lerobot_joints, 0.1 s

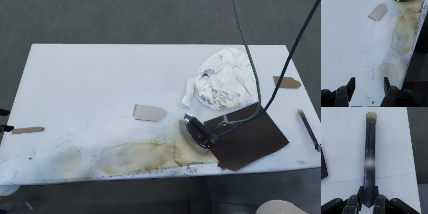R joints -71 24 13 -131 53 159 -107, 329 -754 48, 42 2 -91, -1 -100 -3, 23. L joints -23 -41 51 -147 4 120 84, 378 424 302, 19 -43 -88, -91 -42 1, 55. Camera 116 24 877, 46 -8 -89, -6 -100 7
{"right_j1.pos": -70.6, "right_j2.pos": 24.4, "right_j3.pos": 13.3, "right_j4.pos": -131.1, "right_j5.pos": 52.5, "right_j6.pos": 159.0, "right_j7.pos": -107.4, "right_grip.pos": 25, "left_j1.pos": -22.5, "left_j2.pos": -40.9, "left_j3.pos": 51.4, "left_j4.pos": -147.1, "left_j5.pos": 3.6, "left_j6.pos": 120.3, "left_j7.pos": 84.0, "left_grip.pos": 61}

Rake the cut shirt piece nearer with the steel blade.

{"right_j1.pos": -78.6, "right_j2.pos": 27.8, "right_j3.pos": 19.6, "right_j4.pos": -132.2, "right_j5.pos": 65.2, "right_j6.pos": 162.0, "right_j7.pos": -124.8, "right_grip.pos": 5, "left_j1.pos": -22.5, "left_j2.pos": -40.9, "left_j3.pos": 51.4, "left_j4.pos": -147.1, "left_j5.pos": 3.6, "left_j6.pos": 120.3, "left_j7.pos": 84.0, "left_grip.pos": 61}
